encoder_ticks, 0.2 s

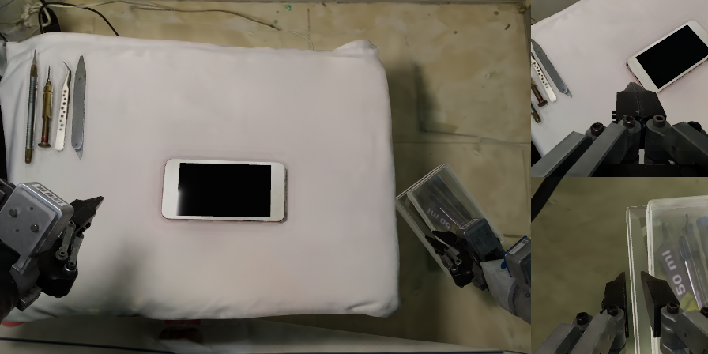R joints -74 68 38 67 -17 -12 -45, 354 -353 -176, 42 29 -86, 57 -82 0, 14. L joints -2 -18 76 -131 -80 20 -32, 373 125 150, 53 -37 -76, -58 -82 0, 0. Camera 301 -2 701, 17 -8 -98, -2 -100 8
1208,2824,2478,2813,1855,1916,1533,14,2030,1847,2910,552,1134,2275,1681,0

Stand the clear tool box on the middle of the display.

1218,2826,2473,2797,1852,1923,1535,15,2030,1847,2910,552,1134,2275,1681,0
